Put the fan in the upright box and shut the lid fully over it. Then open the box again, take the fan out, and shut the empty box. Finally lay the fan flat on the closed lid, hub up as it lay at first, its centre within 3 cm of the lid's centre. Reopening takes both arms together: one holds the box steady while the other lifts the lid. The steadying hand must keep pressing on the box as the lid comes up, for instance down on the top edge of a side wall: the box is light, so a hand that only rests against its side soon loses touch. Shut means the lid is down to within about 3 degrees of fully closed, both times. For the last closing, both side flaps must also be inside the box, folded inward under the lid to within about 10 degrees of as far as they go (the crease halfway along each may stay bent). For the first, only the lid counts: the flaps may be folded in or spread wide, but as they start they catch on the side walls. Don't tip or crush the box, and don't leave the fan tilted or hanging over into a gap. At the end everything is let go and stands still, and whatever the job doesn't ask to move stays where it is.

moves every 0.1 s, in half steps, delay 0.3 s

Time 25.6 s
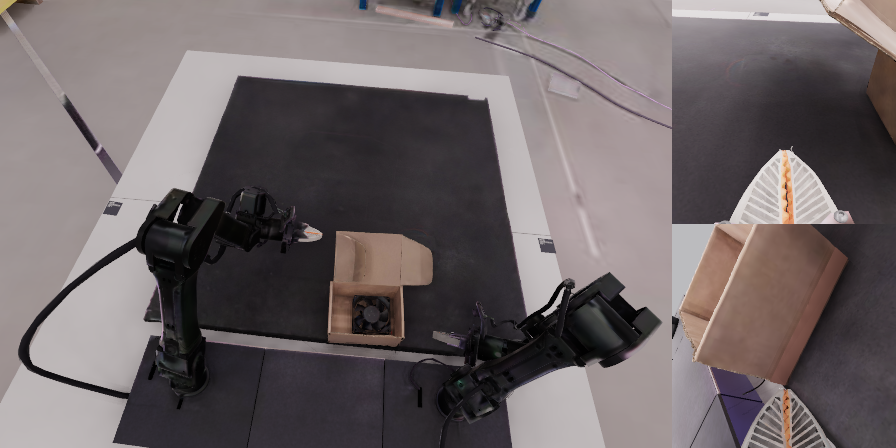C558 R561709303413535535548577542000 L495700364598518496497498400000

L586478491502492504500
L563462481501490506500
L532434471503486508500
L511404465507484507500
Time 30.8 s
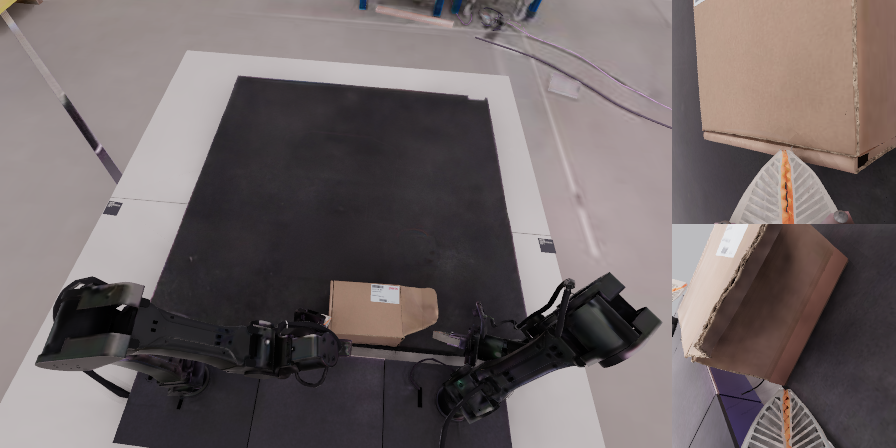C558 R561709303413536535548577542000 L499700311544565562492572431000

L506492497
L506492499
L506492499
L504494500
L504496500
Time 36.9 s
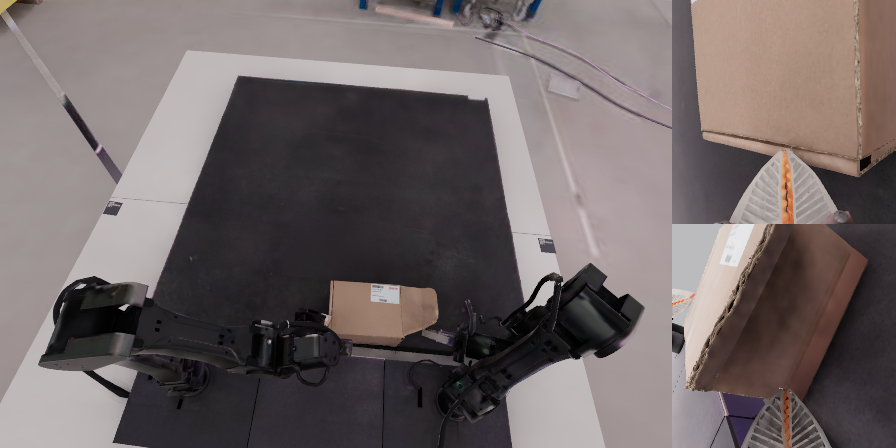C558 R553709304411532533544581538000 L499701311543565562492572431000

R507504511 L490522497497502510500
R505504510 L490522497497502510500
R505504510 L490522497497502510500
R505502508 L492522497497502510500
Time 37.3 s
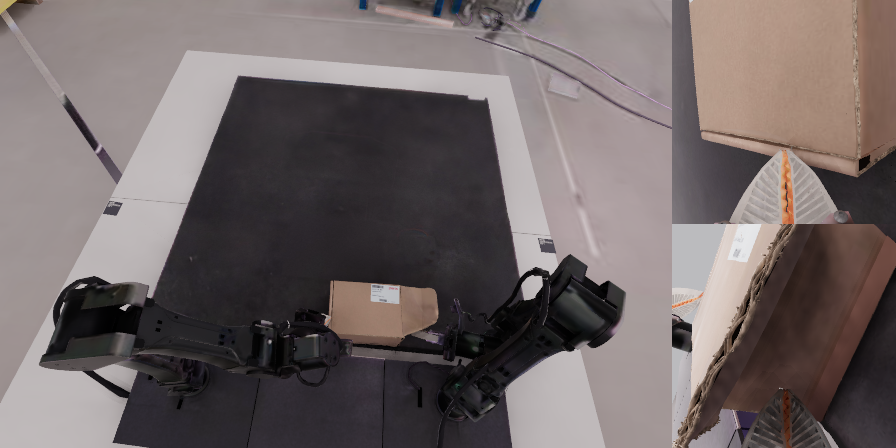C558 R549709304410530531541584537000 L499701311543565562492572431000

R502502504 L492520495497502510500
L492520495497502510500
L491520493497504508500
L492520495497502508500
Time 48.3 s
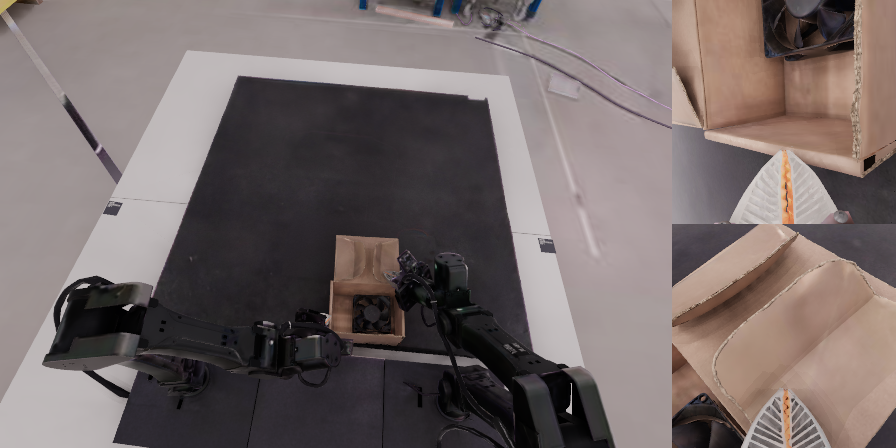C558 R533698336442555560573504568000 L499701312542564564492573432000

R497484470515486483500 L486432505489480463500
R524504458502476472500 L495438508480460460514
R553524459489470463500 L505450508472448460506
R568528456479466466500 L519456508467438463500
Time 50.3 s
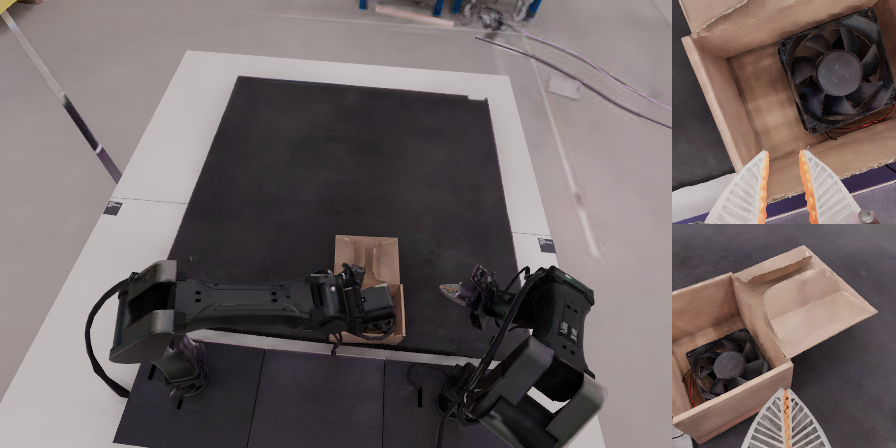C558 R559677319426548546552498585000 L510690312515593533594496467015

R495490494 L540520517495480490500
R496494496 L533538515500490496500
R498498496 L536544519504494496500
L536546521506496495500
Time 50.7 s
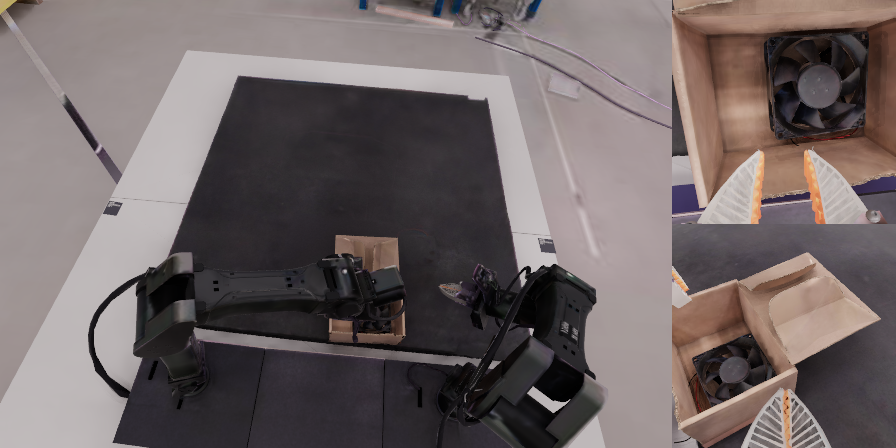C558 R558675318424547546551499586000 L514692313514596523599487491020

L534552521506496495500
L528532522507496493500
L522510520507496491500
L520490520509496489500
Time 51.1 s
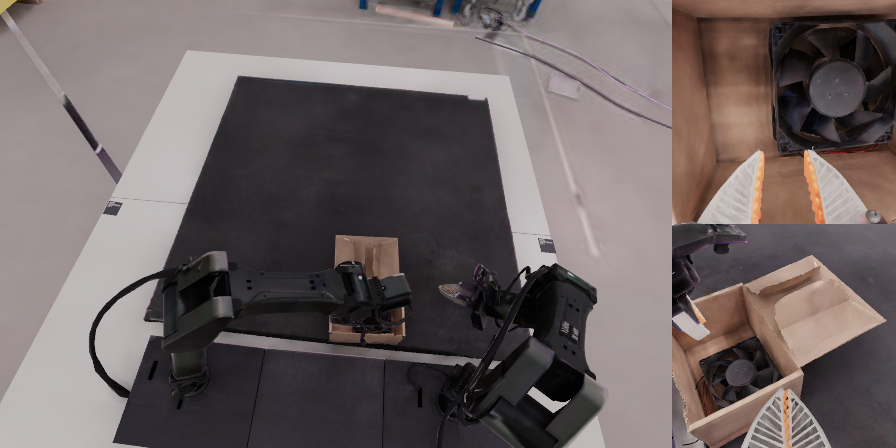C558 R558675318424546545551501586000 L515703313508598520600493493020

L518486519509496489500
L518486519509496489500
L516486519509496489500
L514486517509498491500
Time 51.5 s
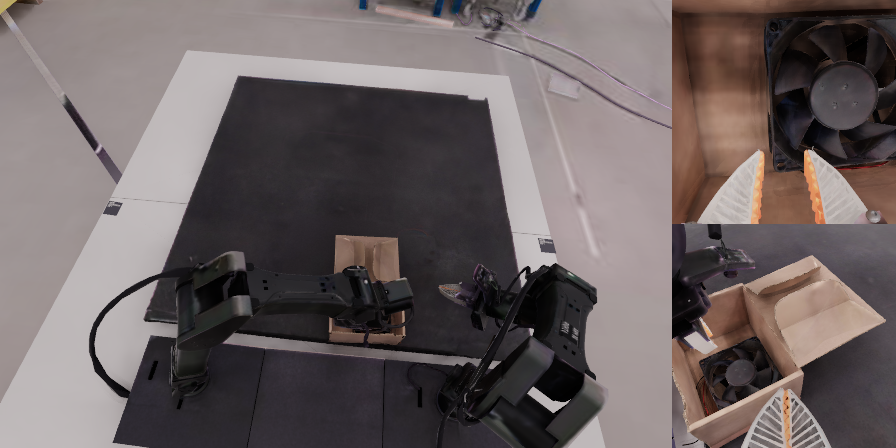C558 R558674318424546545551501586000 L516707313507598519600495493020

L507488515508498495500
L501488514506498497500
L501490510
L501490506
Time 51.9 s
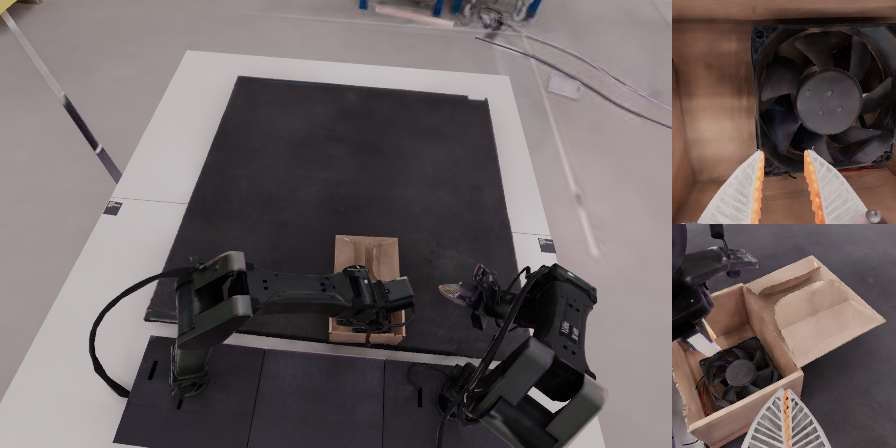C558 R558674318424546545551501586000 L518707314510597521599491494020

L502490502
L502492500
L502492500
L502492500
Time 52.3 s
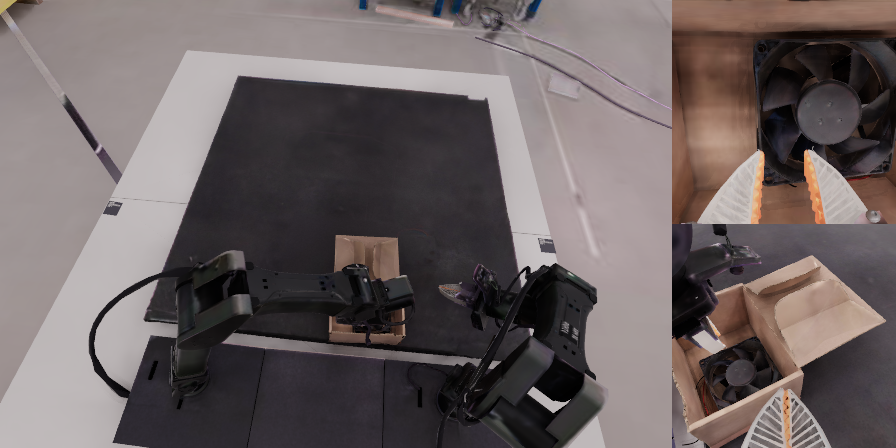C558 R558674318424546545551501586000 L518707315509597523600491495020

L502492500
L502492500
L502492500
L502494500
L502496500
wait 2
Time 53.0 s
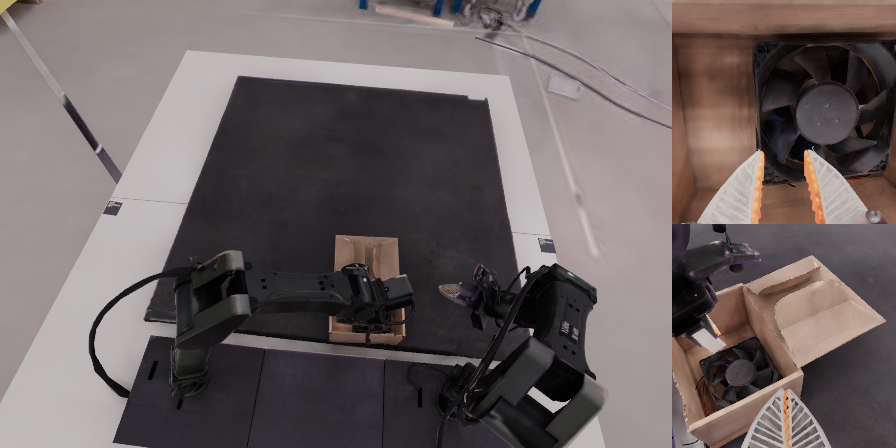C558 R558674318424546545551501586000 L518706315510597523599491495020

L497504510500498500500
L492508519500494502500
L489522517499494506500
L489538507497496510500
L488554497495500516500
L485570491494502521500
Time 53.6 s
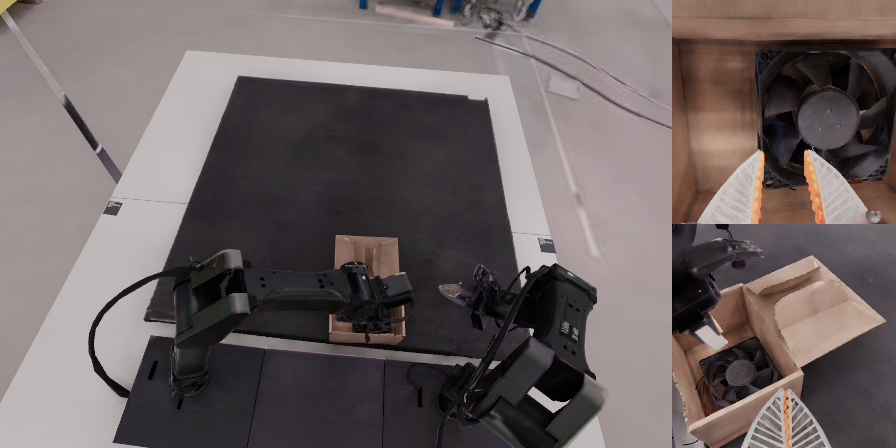C558 R558674318424546545551501586000 L518706317510597523600491496020

L483576489494502523500
L483572489494502521500
L487560491495502516500
L487554491495502514500
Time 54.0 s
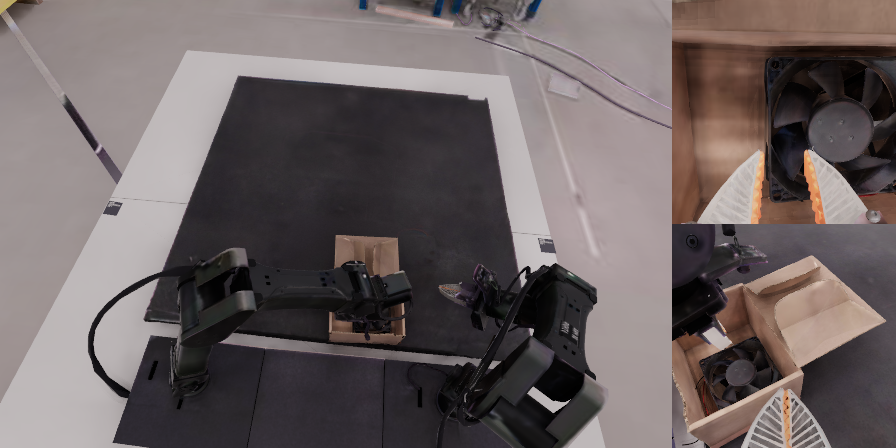C558 R558674318424546545551501586000 L516709318506597522600494497020

L489546491495500514500
L489542493497500512500
L489538493497502512500
L489534493497502510500
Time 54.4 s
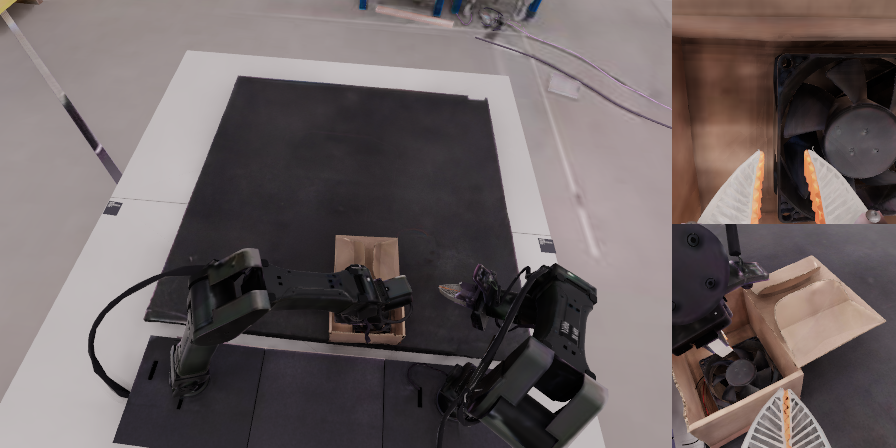C558 R558674318424546545551501586000 L516713317503598521600498497020

L489534493497500510500
L489534493497500510500
L492530495497500510500
L494518497499500506500
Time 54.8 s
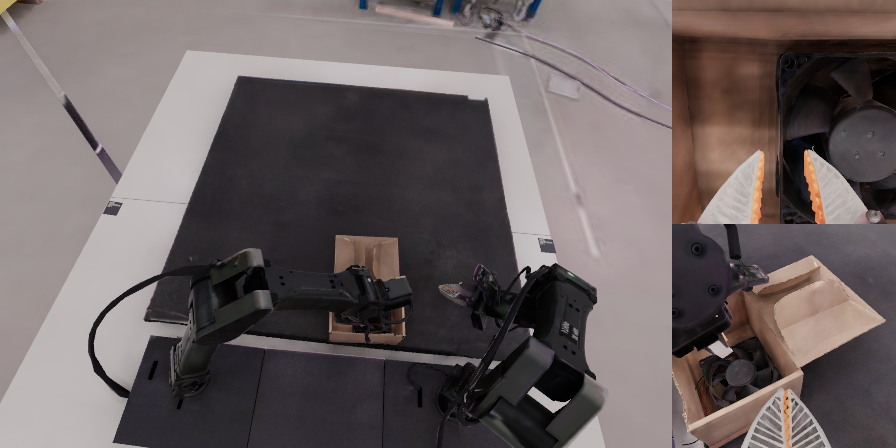C558 R558674318424546545551501586000 L515714317502598521600499497020

L496508498
hold
hold
hold
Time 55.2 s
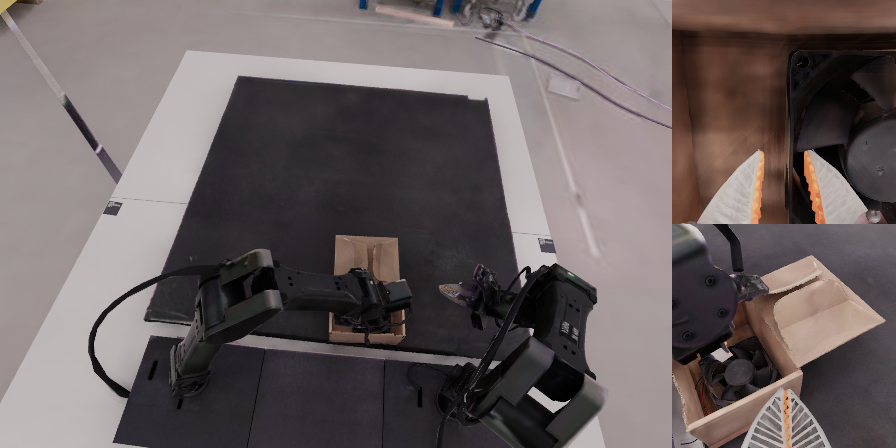C558 R558675318424547545551501586000 L514718317498598520600502497020

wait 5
L500502500500500500481
L500502500500500500481
L494500499498500502494
L494500499498500502495
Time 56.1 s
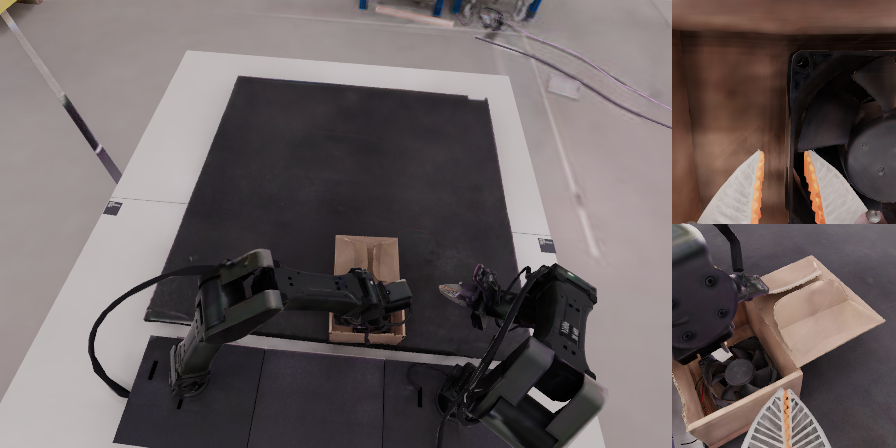C558 R558675318424547545551501586000 L515718317498598520600502498013

L496500496498500502495
L496500496
L496484498500500500495
L496466498502500496495
L492440499501500494495
L488416497503500490495
L490386497505500484495
L500364500508500473495
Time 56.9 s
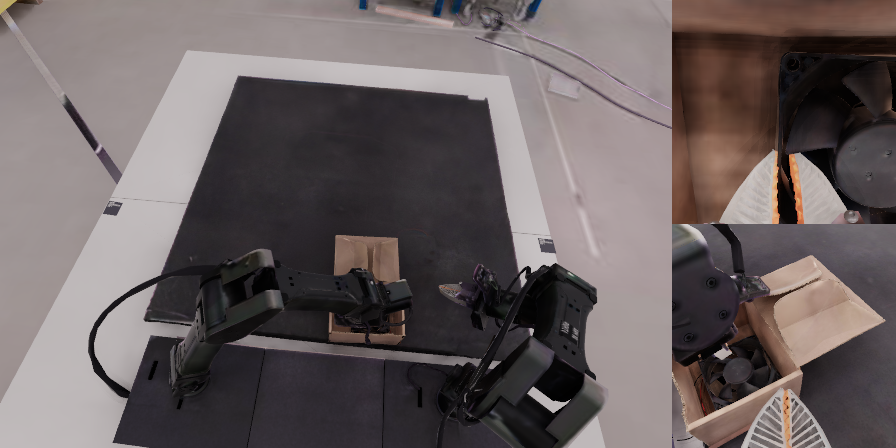C558 R558675318424547545551501586000 L515718317498598520600502498006

L500358502509500467495
L498360500509500467495
L486366501509500469495
L474370500508498471495
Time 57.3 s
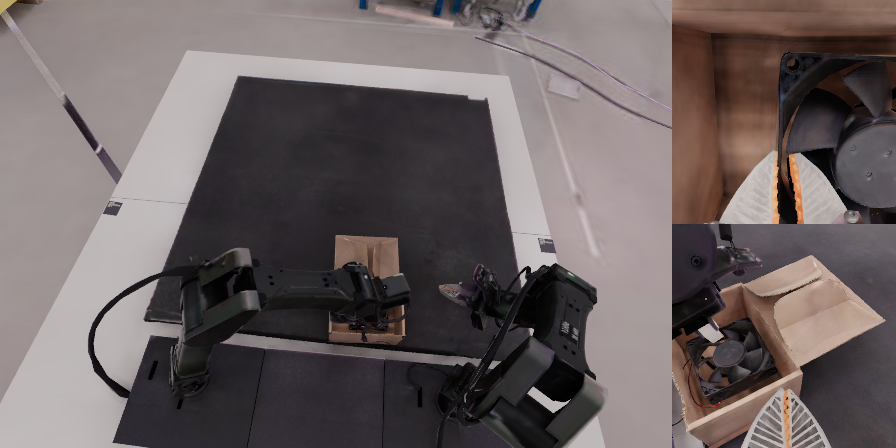C558 R558675318424547545551501586000 L513707317502598521600498498006

L444378497505504484495
L417388491502510496495
L389418516499512506495
L373442539497514512495
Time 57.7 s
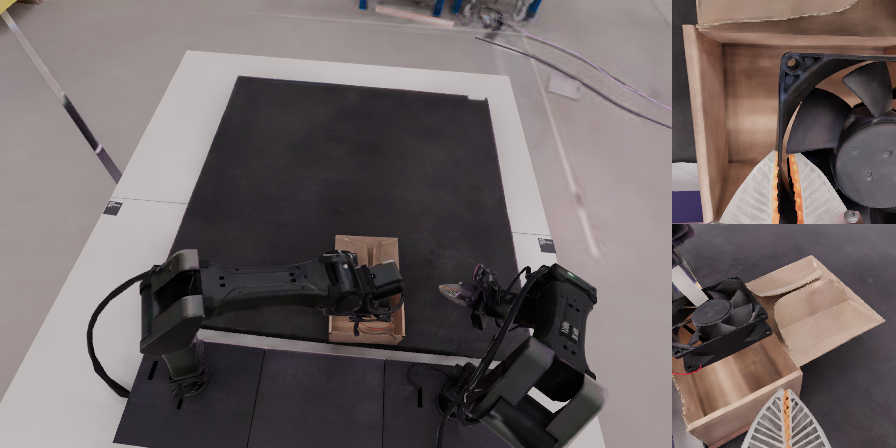C558 R558675318424547545551501586000 L511691316513596525599487498006

L364464558495514516495
L364474558496518518495
L383488568495518512495
L398498579497514508495
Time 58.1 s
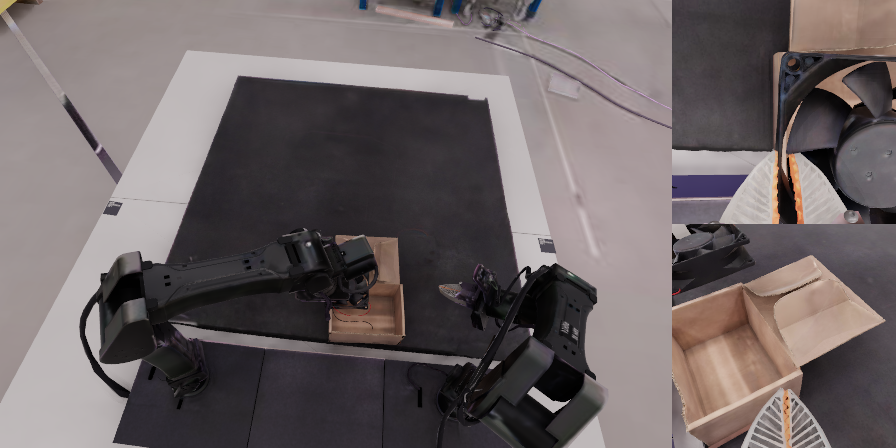C558 R558675318424547545551501586000 L495681322508597524600492498006

L439516602502512500495
L476532616505512494495
L507554626507514491495
L528558636509514487495
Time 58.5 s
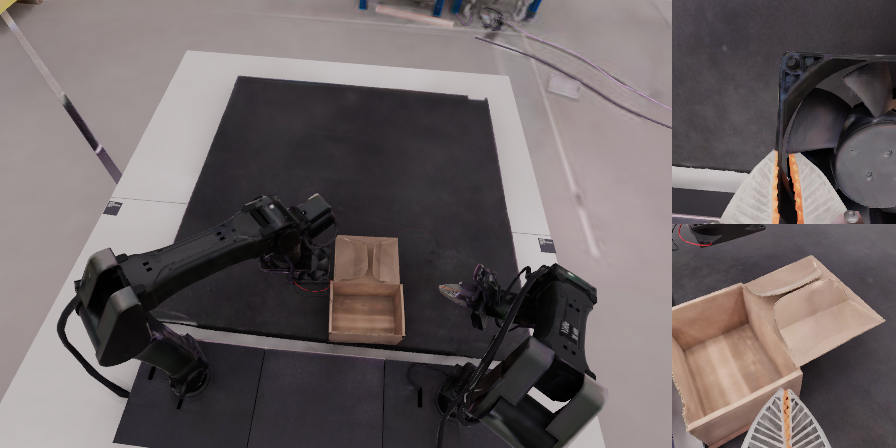C558 R558675318424547545551501586000 L475682336497598520600503499006

L534548640513510485495
L535536646515506483495
L533510608517504483495
L530488570517506483495
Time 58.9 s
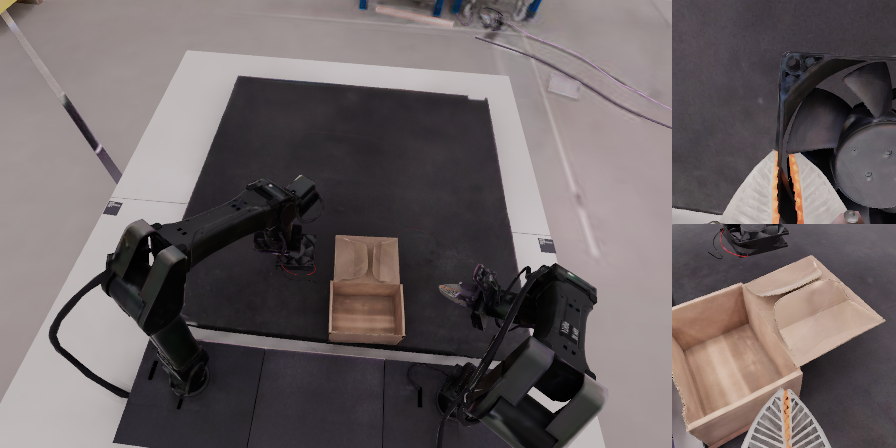C558 R558675318424547545551501586000 L469696351490599512599510499006

L529468538517508485495
L529464532517506485495
L529464530517506485495
L527464530515506485495
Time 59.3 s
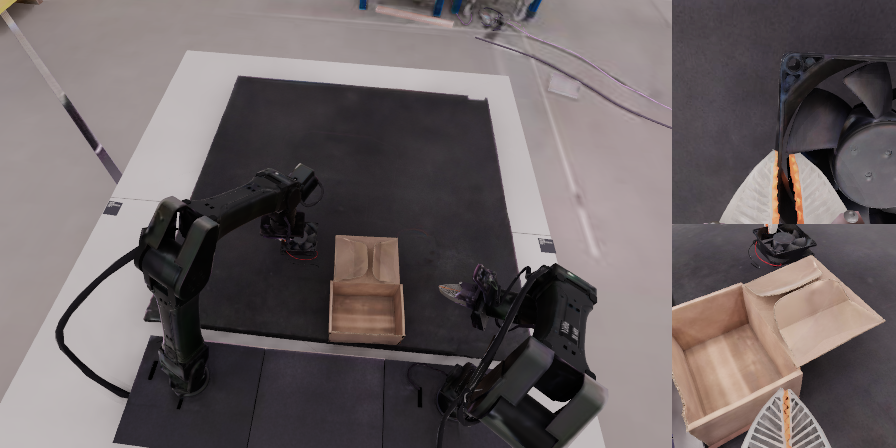C558 R558675318424547545551501586000 L469703363490599512600510500006

L524466524515504487495
L518470519511504489495
L509476509507502493495
L505480506506500495495
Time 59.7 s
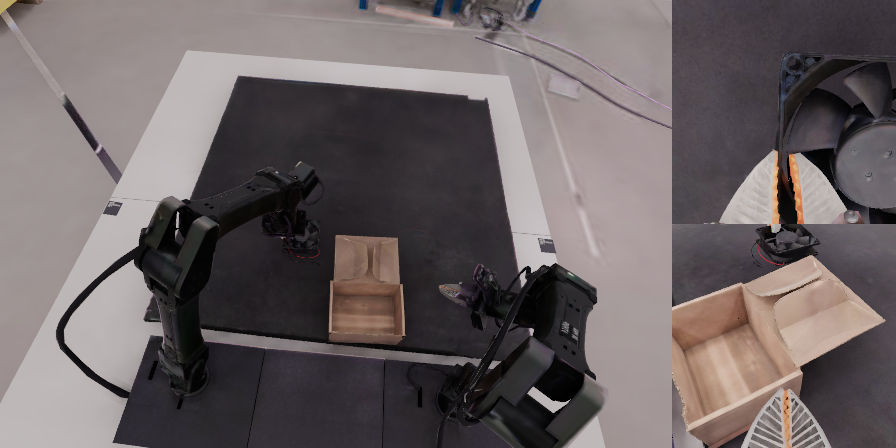C558 R558675318424547545551501586000 L471702365493599515600507498006

L504484502
L500492502
hold
hold
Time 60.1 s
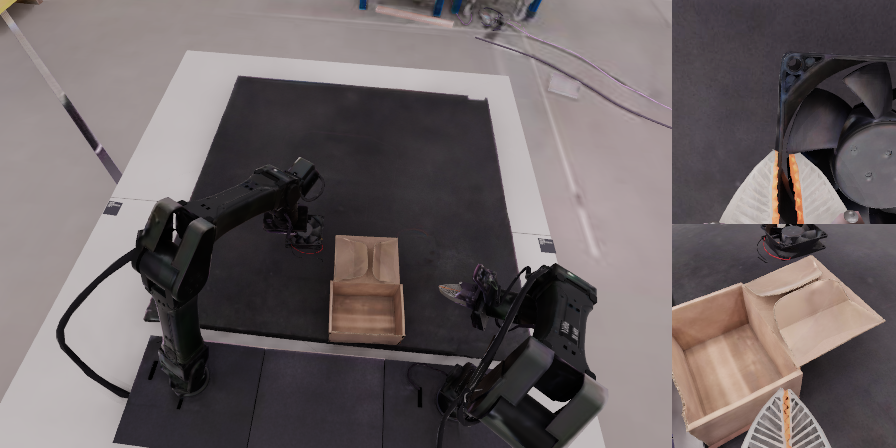C558 R558675318424547545551501586000 L473700367497598518600504497006

hold
L506530503500494500495
L513560509502490498495
L528576502498488502495
L537594485491488507495
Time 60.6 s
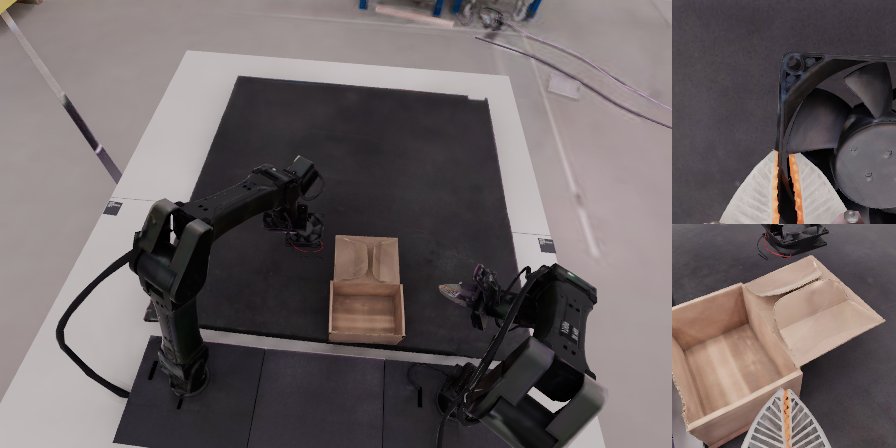C558 R558675318424547545551501586000 L473699367498598519600503497006

L556588469483492512495
L567568466483496514495
L560516475487496513495
L544480472489496513495
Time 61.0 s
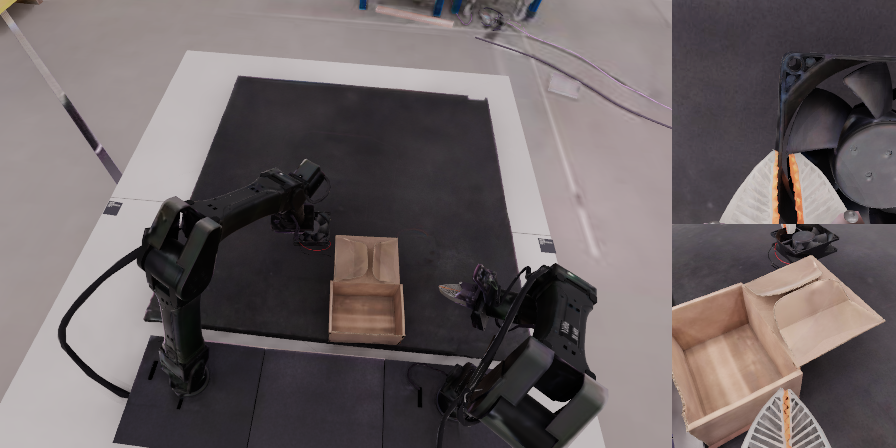C558 R558675318424547545551501586000 L479704368500598521600500500006

L516450471491492513495
L495440470493490513495
L482434453493490513495
L477424438495488512495
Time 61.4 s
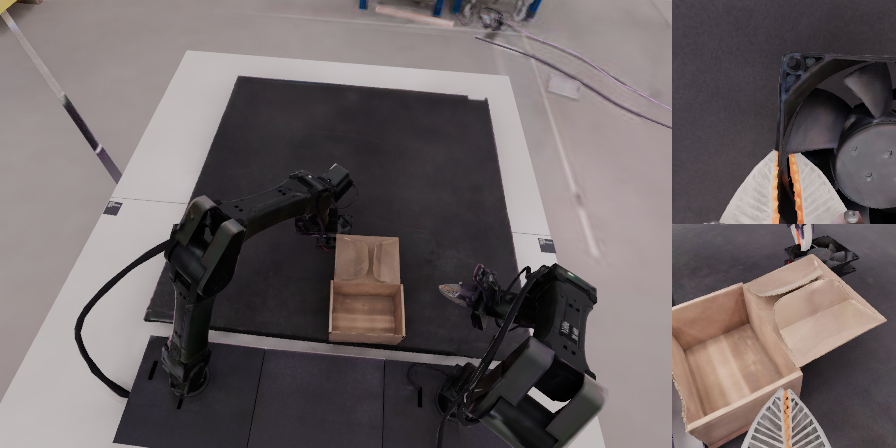C558 R558675318424547545551501586000 L493701368503598522600498498006

L478420414495490512495
L483420397493490513495
L499432392495490510495
L509446395495490510495
